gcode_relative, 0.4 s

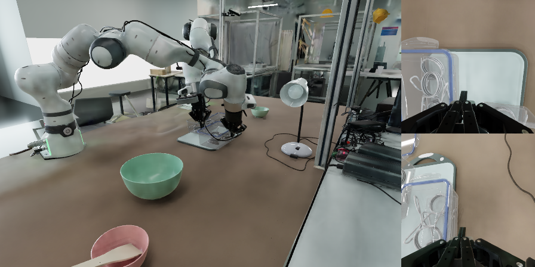R 603 -43 70, -20 40 -89, 98 3 -21, 0. L 431 -47 77, 21 0 -98, -98 -2 -21, 0. Camera 1078 -961 465, -55 76 -36, 81 58 -1

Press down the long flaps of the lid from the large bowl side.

T1 G91 G1 X-0.6 Y0.7 Z-0.4 A-0.1 B-0.1 C0.1 S0.0
